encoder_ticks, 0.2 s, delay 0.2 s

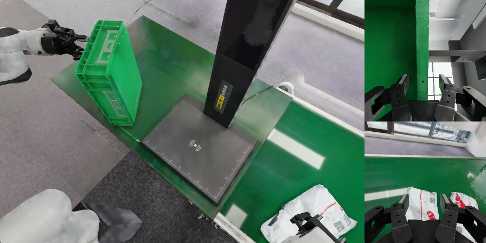R joints 33 -29 -45 -154 -120 147 55, 502 -371 299, 75 -44 -50, -36 -90 26, 52. L joints 81 33 -28 -93 -66 77 -13, 509 583 393, 54 -84 3, -2 3 100, 50. Camera 278 -47 878, 36 29 -89, 62 -78 0
2418,1717,1541,296,681,3715,2672,52,2965,2419,1729,985,1293,2922,1903,50

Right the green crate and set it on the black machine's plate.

2418,1717,1541,296,681,3715,2672,52,2956,2399,1729,966,1293,2948,1905,50
